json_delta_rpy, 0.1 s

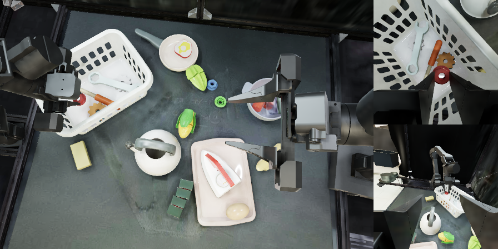R -2 -72 342, -1 98 -22, 99 3 12, 60. L 93 279 109, 15 -32 -93, -99 -3 -15, 20. Camera -115 -6 712, 27 1 -96, 10 -100 2

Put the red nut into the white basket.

{"left": {"position": {"x": 1.7, "y": 1.3, "z": -5.2}, "rotation": {"roll": 2.4, "pitch": 2.0, "yaw": -1.8}, "grip": 0.05}}
